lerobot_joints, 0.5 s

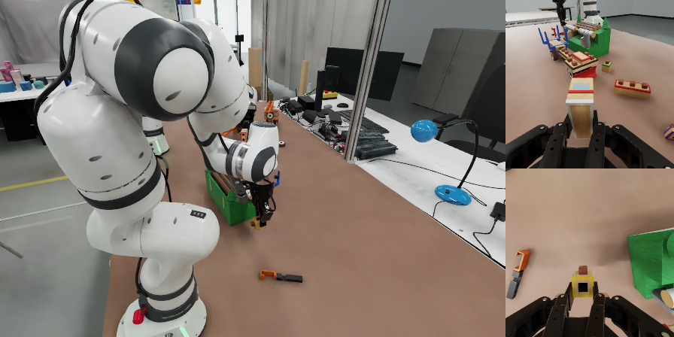R joints 63 -16 -36 -163 -18 148 -135, 310 -347 103, 0 0 -100, 3 100 0, 32. L joints -1 35 1 -108 -49 100 149, 494 339 87, -41 -75 -51, -87 49 -2, 32. Camera 53 -936 716, 30 79 -53, 93 -36 0
{"right_j1.pos": 62.5, "right_j2.pos": -16.2, "right_j3.pos": -36.4, "right_j4.pos": -162.5, "right_j5.pos": -17.5, "right_j6.pos": 148.3, "right_j7.pos": -135.4, "right_grip.pos": 36, "left_j1.pos": -0.8, "left_j2.pos": 35.1, "left_j3.pos": 0.6, "left_j4.pos": -107.6, "left_j5.pos": -48.7, "left_j6.pos": 99.8, "left_j7.pos": 148.6, "left_grip.pos": 37}

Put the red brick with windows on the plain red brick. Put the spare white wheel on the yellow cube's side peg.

{"right_j1.pos": 62.5, "right_j2.pos": -16.2, "right_j3.pos": -36.4, "right_j4.pos": -162.5, "right_j5.pos": -17.5, "right_j6.pos": 148.3, "right_j7.pos": -135.4, "right_grip.pos": 0, "left_j1.pos": -3.1, "left_j2.pos": 20.5, "left_j3.pos": -0.7, "left_j4.pos": -122.7, "left_j5.pos": -46.1, "left_j6.pos": 111.0, "left_j7.pos": 134.4, "left_grip.pos": 0}
